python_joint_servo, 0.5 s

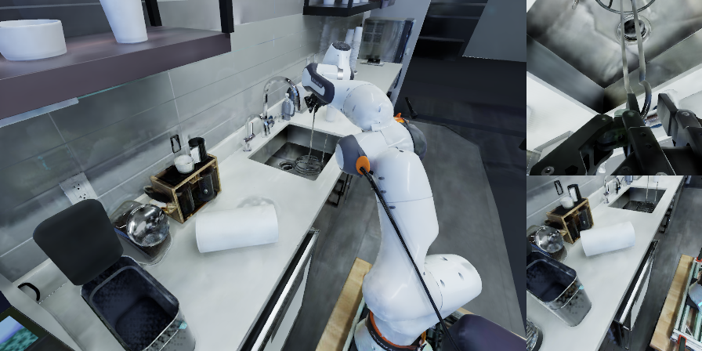R joints -42 41 -14 -51 15 119 -16, 572 -642 287, 35 -30 -89, 63 78 -2, 24. Camera 127 423 757, 45 -65 -61, -82 -57 0
arm.servo_j([-0.735, 0.716, -0.239, -0.890, 0.264, 2.077, -0.285])
arm.gripper.move(0.024)

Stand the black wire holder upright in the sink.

arm.servo_j([-0.710, 0.679, -0.208, -1.105, 0.293, 2.290, -0.323])
arm.gripper.move(0.000)
